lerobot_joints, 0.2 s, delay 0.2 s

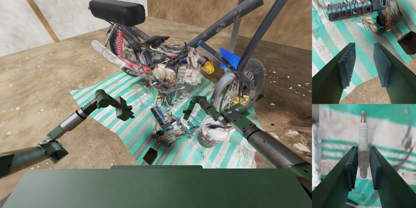R joints 157 -93 -126 10 36 57 -59, 702 -300 15, 4 -3 -100, 84 -55 5, 17. L joints -117 -72 137 -107 -41 86 16, 571 177 262, 14 -40 -90, -95 -33 0, 26. Torso joints 195. Base. Camera 141 2 910, 64 0 -77, 0 -100 0
{"right_j1.pos": 157.5, "right_j2.pos": -93.4, "right_j3.pos": -126.5, "right_j4.pos": 9.8, "right_j5.pos": 36.3, "right_j6.pos": 57.4, "right_j7.pos": -58.7, "right_grip.pos": 19, "left_j1.pos": -116.8, "left_j2.pos": -72.0, "left_j3.pos": 137.0, "left_j4.pos": -107.3, "left_j5.pos": -41.0, "left_j6.pos": 86.5, "left_j7.pos": 15.9, "left_grip.pos": 30, "t1.pos": 194.9, "forward.pos": 0.0, "left.pos": 0.0, "turn_left.pos": 0.0}

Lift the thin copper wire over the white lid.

{"right_j1.pos": 154.8, "right_j2.pos": -90.7, "right_j3.pos": -127.0, "right_j4.pos": -1.1, "right_j5.pos": 35.3, "right_j6.pos": 63.0, "right_j7.pos": -54.7, "right_grip.pos": 0, "left_j1.pos": -116.6, "left_j2.pos": -72.0, "left_j3.pos": 137.0, "left_j4.pos": -107.2, "left_j5.pos": -40.9, "left_j6.pos": 86.3, "left_j7.pos": 16.0, "left_grip.pos": 31, "t1.pos": 200.6, "forward.pos": 0.0, "left.pos": 0.0, "turn_left.pos": 0.1}
